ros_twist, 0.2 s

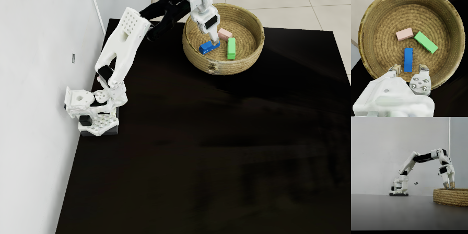R 251 172 63, 23 17 -96, 52 -86 -3, 32. Camera 134 -310 553, 3 47 -88, 100 -7 0

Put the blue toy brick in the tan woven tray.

twist: {linear: {x: -0.081, y: -0.054, z: 0.122}, angular: {x: 0.01, y: -0.01, z: 0.00}}
gripper: {position: 0.032}
